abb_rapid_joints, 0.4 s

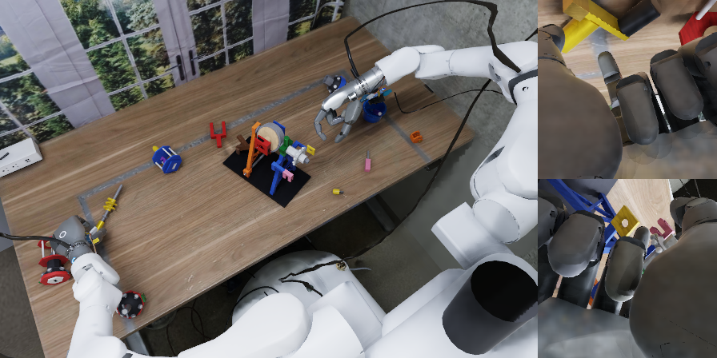R joints 44 -66 -140 -76 46 59 37, 426 -200 206, -55 49 -68, -81 -51 29, 26, tips -58 -136 235, -56 -170 235, -24 -130 145, -1 -129 144, 15 -131 138. L joints 1 73 94 -78 -17 9 25, 628 480 31, 28 -21 -94, 77 63 10, 36, tips -57 146 222, -57 191 222, -26 152 124, -7 162 127, 13 158 114. Camera -15 290 1093, 42 -27 -87, -54 -84 0
T_ROB_R: MoveAbsJ [44.3,-65.8,-140.3,-76.1,45.8,58.8,36.8], vmax, fine, tool0;
T_ROB_R: g_MoveTo 26.0;
T_ROB_R: Set_thumb [-57.6,-135.9,235.1];
T_ROB_R: Set_index [-55.7,-170.2,235.5];
T_ROB_R: Set_middle [-24.3,-130.2,144.8];
T_ROB_R: Set_ring [-1.3,-129.1,144.3];
T_ROB_R: Set_little [15.1,-131.5,138.4];
T_ROB_L: MoveAbsJ [0.6,72.6,94.2,-78.1,-17.1,9.1,25.1], vmax, fine, tool0;
T_ROB_L: g_MoveTo 35.6;
T_ROB_L: Set_thumb [-57.2,146.0,222.1];
T_ROB_L: Set_index [-57.4,190.8,221.8];
T_ROB_L: Set_middle [-25.7,152.1,124.4];
T_ROB_L: Set_ring [-7.4,162.0,127.1];
T_ROB_L: Set_little [13.5,157.7,113.7];

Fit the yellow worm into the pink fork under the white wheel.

T_ROB_R: g_MoveTo 28.6;
T_ROB_R: Set_thumb [-57.2,-136.7,234.8];
T_ROB_R: Set_ring [-1.3,-129.1,144.4];
T_ROB_L: MoveAbsJ [1.7,70.5,94.3,-75.0,-17.2,7.9,25.9], vmax, fine, tool0;
T_ROB_L: g_MoveTo 38.0;
T_ROB_L: Set_thumb [-57.3,146.1,222.1];
